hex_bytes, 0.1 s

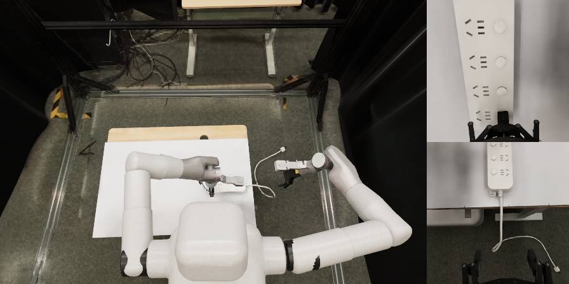R 317 1196 330, -50 87 -1, -2 0 100, 69. L -4 1307 303, 2 100 0, 3 0 -100, 0. Camera 1368, 0 92 39, 100 0 0

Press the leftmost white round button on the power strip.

8008008008008008000008037FE811800800800FFF
